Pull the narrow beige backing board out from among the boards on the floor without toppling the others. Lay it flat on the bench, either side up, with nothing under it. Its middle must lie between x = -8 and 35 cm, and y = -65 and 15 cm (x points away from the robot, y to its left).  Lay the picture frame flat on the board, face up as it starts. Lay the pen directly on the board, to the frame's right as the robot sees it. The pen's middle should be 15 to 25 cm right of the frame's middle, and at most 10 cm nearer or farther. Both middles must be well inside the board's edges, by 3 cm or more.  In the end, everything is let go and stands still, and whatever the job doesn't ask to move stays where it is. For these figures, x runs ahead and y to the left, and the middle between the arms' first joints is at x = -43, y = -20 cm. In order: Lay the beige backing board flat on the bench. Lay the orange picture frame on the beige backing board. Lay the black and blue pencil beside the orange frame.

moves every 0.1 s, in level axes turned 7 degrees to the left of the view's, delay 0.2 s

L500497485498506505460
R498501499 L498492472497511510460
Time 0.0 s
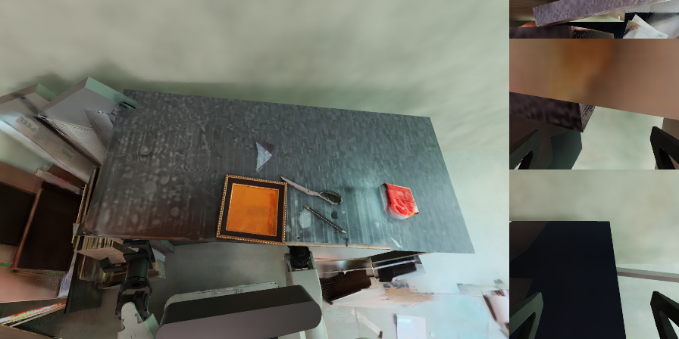C566 R578652323502538592600499498089e569639164 L452632305499534594503406534089e481627148

R498502499 L497494476497508508472e444484468
R499501499 L488496478497507510492e436483470
L486495476496512513500e438480473
L477494474496514517500e447478476
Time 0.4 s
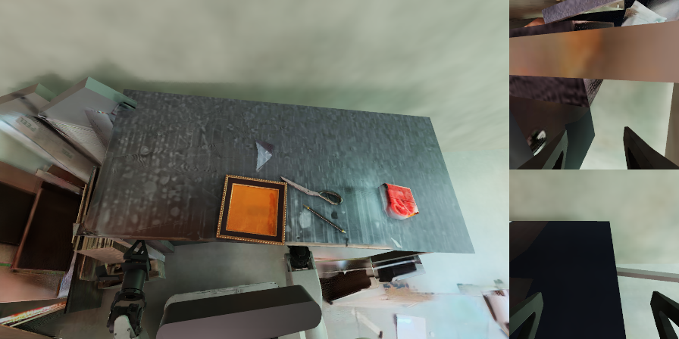C566 R578652323502538592600499498089e569639164 L452630296506538592515408537046e470621139

R499501499 L468495476496512517500
R499501499 L467497486497511515500
L465498492498511515500e478498501
L477498497499508511500e502508507
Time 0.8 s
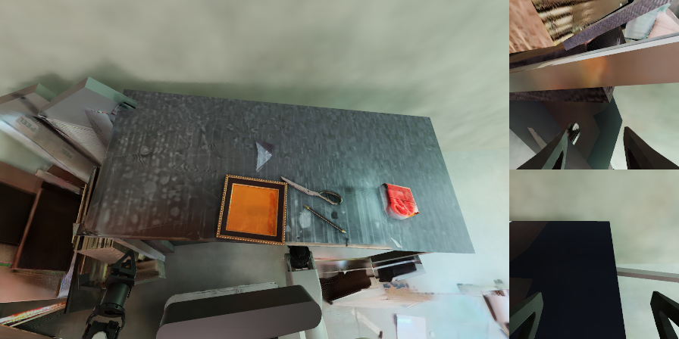C566 R578652323502538592600499498089e569639164 L441629286513546588540417538046e454615132

L476499500499505509500
L470497503500507511500
L470496503500506511500e476503508
L471500504499507512500e475503509
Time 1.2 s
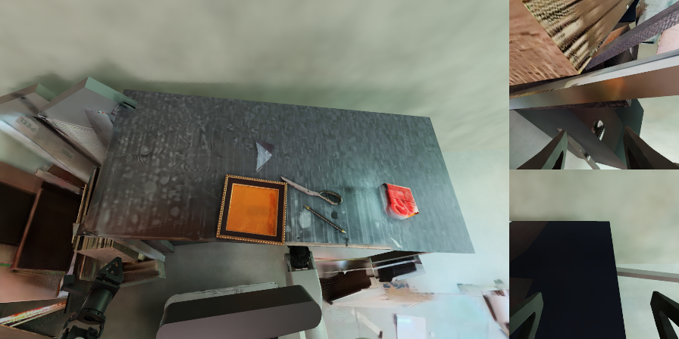C566 R578652323502538592600499498089e569639164 L431629284516550585556425534046e448615133

L468499505500508512500
L470497506500506511500
L468498508499506512500
L468499509499509513500
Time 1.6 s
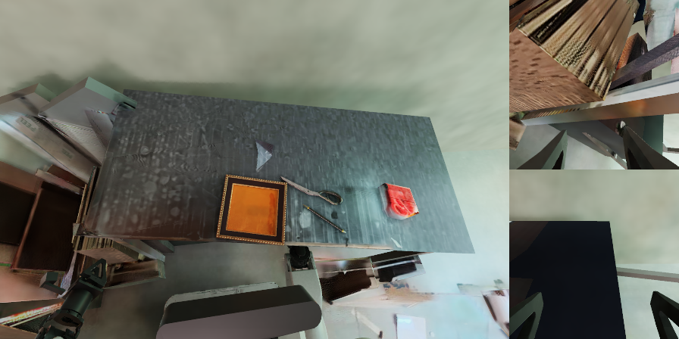C566 R578652323502538592600499498089e569639164 L418631285514555582571436531046e436614135

L473497508500507511500
L470498510499506512500
L470499511499508512500
L474497510499507511500
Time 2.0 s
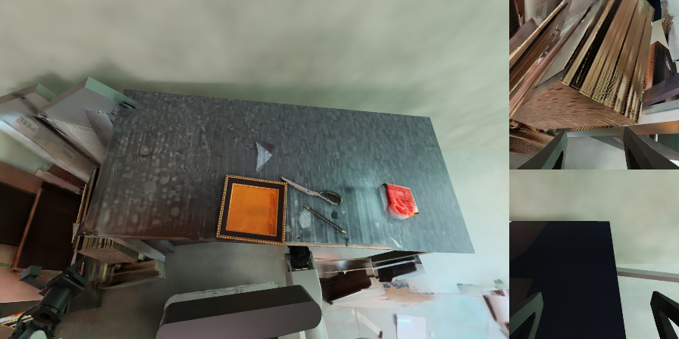C566 R578652323502538592600499498089e569639164 L409631287515558580581446524046e421611139

L471498513498506512500
L471500515499508513500
L475498514499507511500
L471499515499506512500
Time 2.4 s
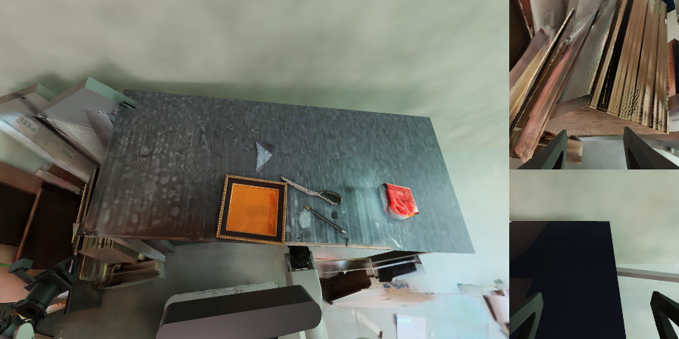C566 R578652323502538592600499498089e569639164 L399632291514562577590461516046e409607142

L471502517499508513500e471491519
L477500514499507511500e480497516
L479502515499506510500
L485503516500507510500
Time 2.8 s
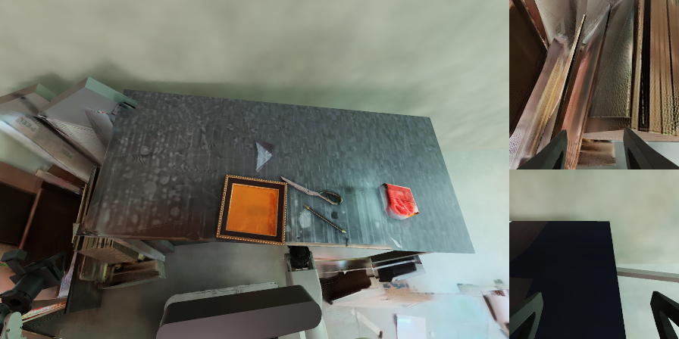C566 R578652323502538592600499498089e569639164 L387635295509567573597477509046e398602148

L486505516500507511500e483496516
L493505510500505506500e495505511
L498506508500503504500
L498505508500504504500
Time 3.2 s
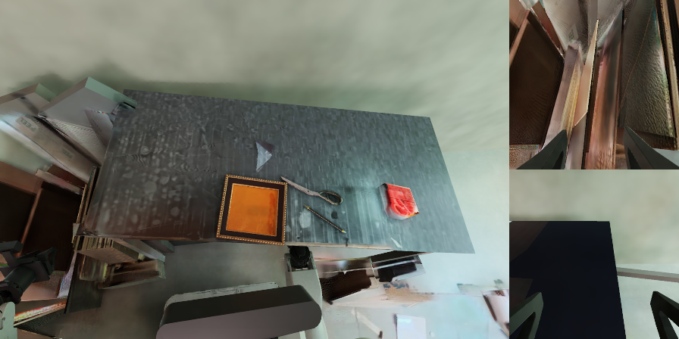C566 R578652323502538592600499498089e569639164 L381637300506569573599490502046e391599153

L497506508500504505500
L497504509500504504500e499507509
L499505507500504504500e503511508
L498504507501503503500
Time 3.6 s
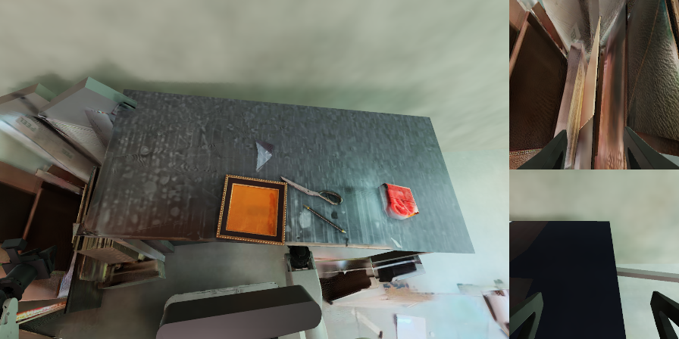C566 R578652323502538592600499498089e569639164 L380640302506570572600495497046e391600155

L498502507501503503500
L499502507500503503500
L501500505e501506506
L502498504e504507504
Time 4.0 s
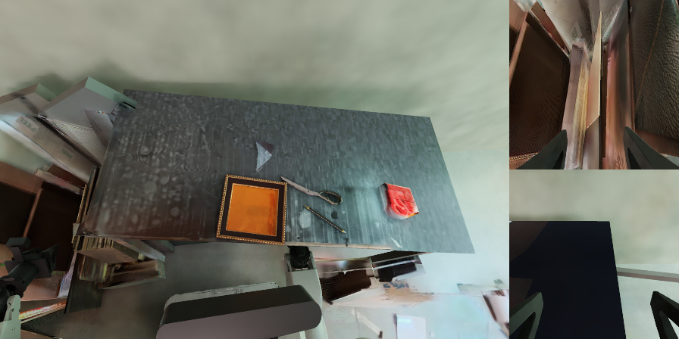C566 R578652323502538592600499498089e569639164 L379642303505570571600499495046e391602156

L501498504
L501498503
L501498503
L501497503
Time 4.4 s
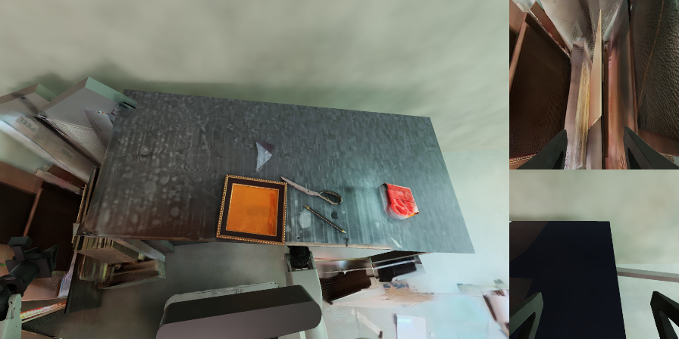C566 R578652323502538592600499498089e569639164 L379642303504570571600500494046e391603157

L501497503
L501497503
L501497504
L501497504
L501498503
L501498502
L501498502
L501498502
L500498502
L500499502
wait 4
L501512509505500500500
L502525516509500501500
L501529517509500501500
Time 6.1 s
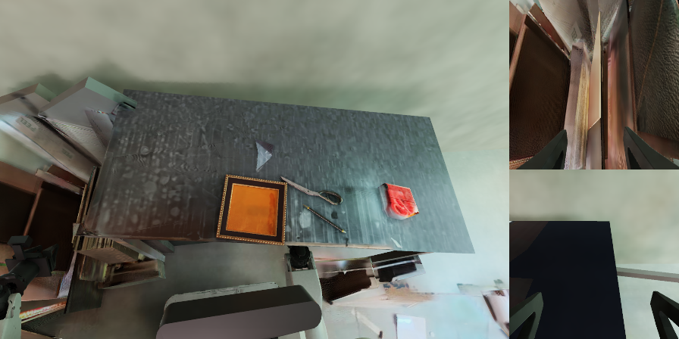C566 R578652323502538592600499498089e569639164 L380642304505569572600500493046e391604157

L498527517509500500500e520527510
L497526520511500501500e522530512
L500526519511499500500
L501526516508499499500
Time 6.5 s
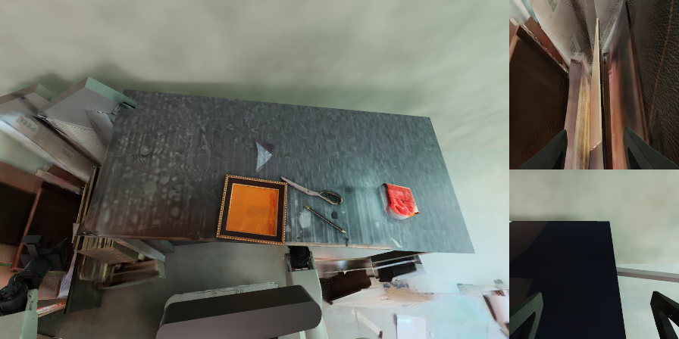C566 R578652323502538592600499498089e569639164 L380653311505559580600503491046e395610161

L498522515507499501500
L498518515506500501500
L499511511504500500500
L498510508503499500500
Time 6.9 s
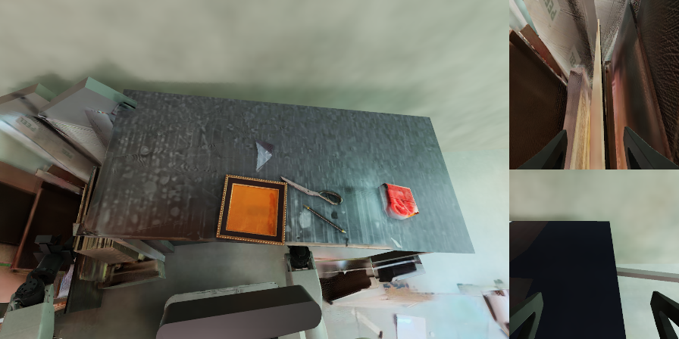C566 R578652323502538592600499498089e569639164 L381665318505549587600503492046e401618166

L499509507
L501509506
L500507505502500500500
L499506505
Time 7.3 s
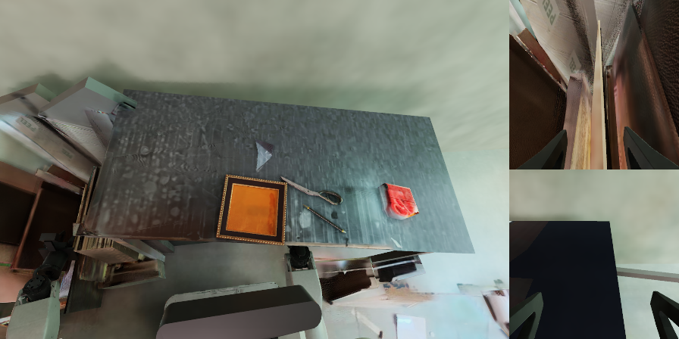C566 R578652323502538592600499498089e569639164 L381669321506547588600503492046e402621169

L500507504
L501507504
L501506504502500500500
L500503502
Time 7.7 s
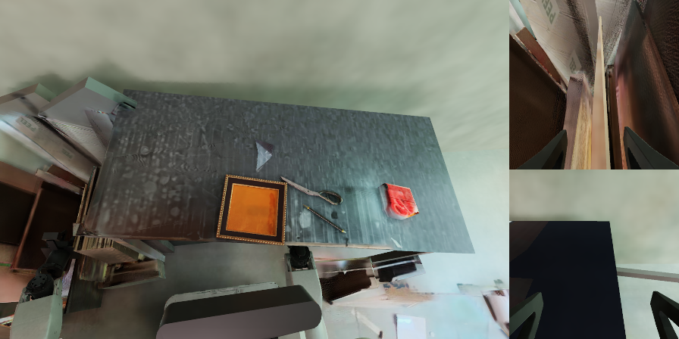C566 R578652323502538592600499498089e569639164 L381671323505545589600504492046e402622171

hold
hold
hold
L501503499500500500477
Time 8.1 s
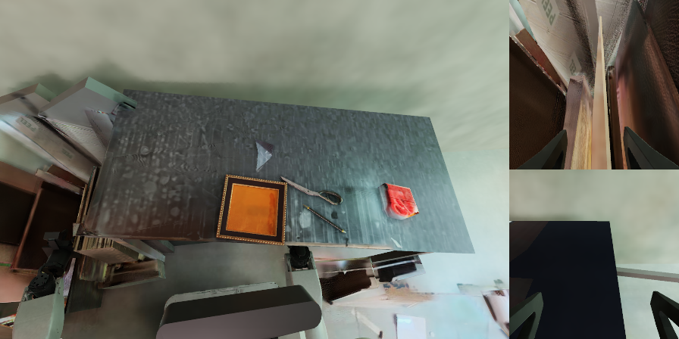C566 R578652323502538592600499498089e569639164 L381672323505544590600504492046e403623171

L501505499500500500477
L501505499499500500488
L501503500
hold
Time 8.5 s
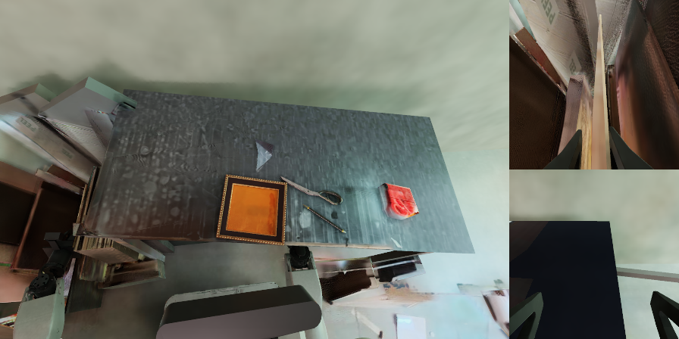C566 R578652323502538592600499498089e569639164 L381673323505544590600504492021e403623171

hold
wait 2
L500500500500500500479
L500500500500500500479
L499500500500500500491
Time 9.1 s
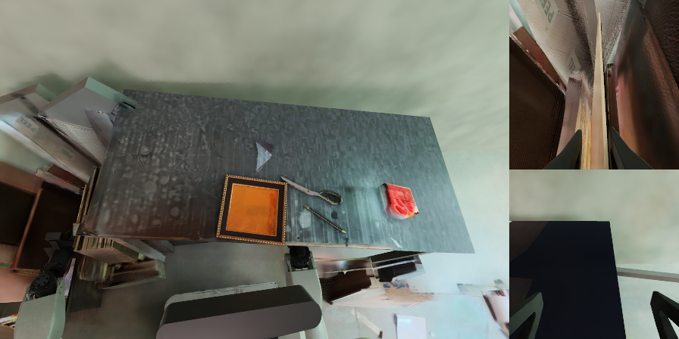C566 R578652323502538592600499498089e569639164 L381673323505544590600504492009e403623172

hold
hold
hold
hold
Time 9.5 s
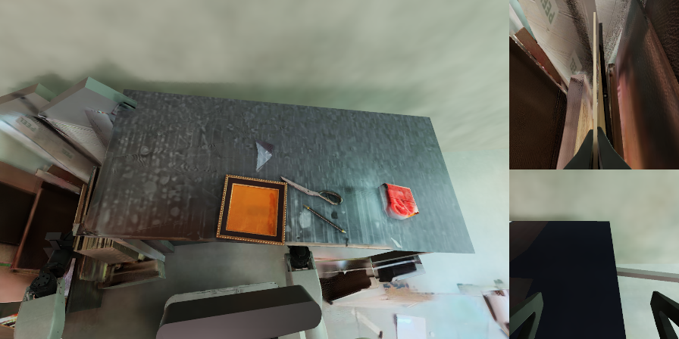C566 R578652323502538592600499498089e569639164 L381673323505544590600505492003e403623171

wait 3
L492479495501499497498
L482459491501499495498
L476446489502499495498
L478444490503500496497
L480444490504500496498
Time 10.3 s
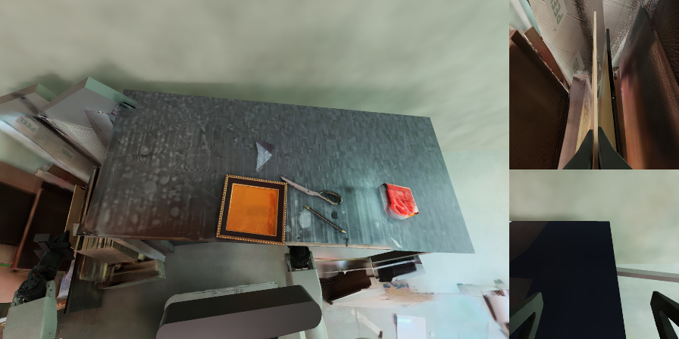C566 R578652323502538592600499498089e569639164 L374663320506545589600498495004e401620168

L479443491504500496498
L479443490505499496498
L479444490505498496498
L479444489505498496498
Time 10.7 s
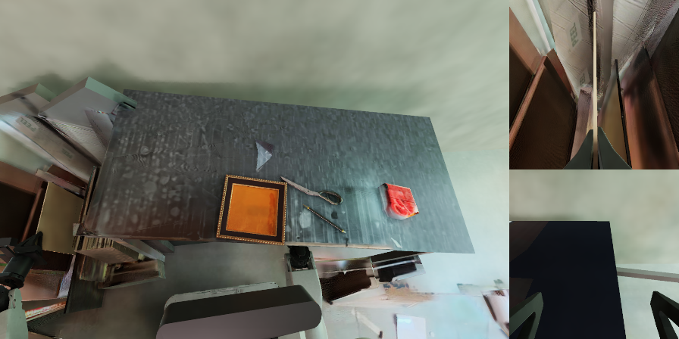C566 R578652323502538592600499498089e569639164 L365642316507541591599490496003e398616164

L478444489506497496498
L487465494504498498498e506506501
L495487498e506507502
L498497501
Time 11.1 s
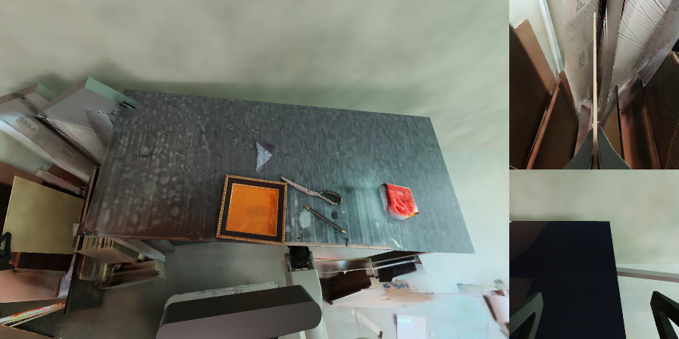C566 R578652323502538592600499498089e569639164 L357623312508535593598483498003e398614163

L498496501
L499494502502500502498
L499494502502500503498
L499496502
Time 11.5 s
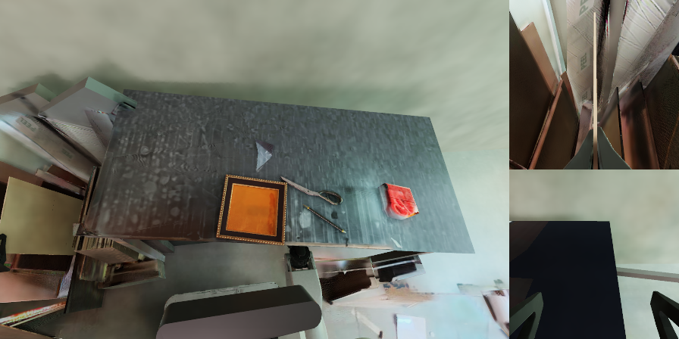C566 R578652323502538592600499498089e569639164 L357624311507535593598483499003e399615163

L499496502
L499496502
L499496502
L499496501
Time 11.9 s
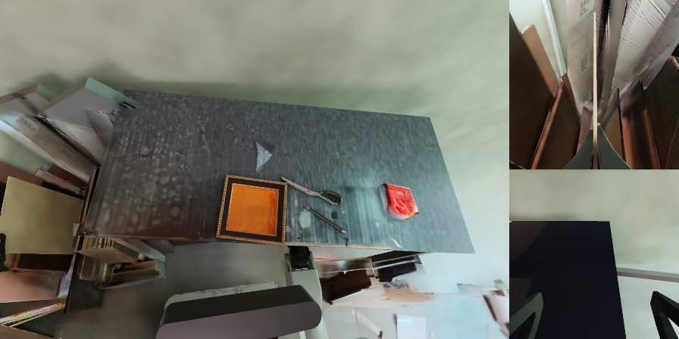C566 R578652323502538592600499498089e569639164 L357624312507535593599483499003e399615163

L500497501
L500498501
L500498500
L500498500
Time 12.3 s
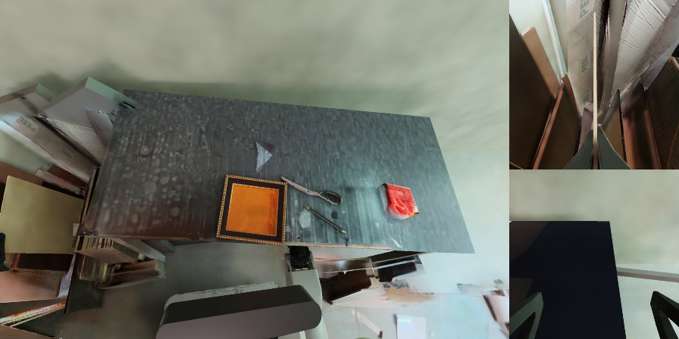C566 R578652323502538592600499498089e569639164 L357623312507534594599485498003e399616163

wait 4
L490478495502497497498
L481456490505494494498
L475441487507493493498
L475440487508493493498
L477447486507495492498
L477446484508495492498
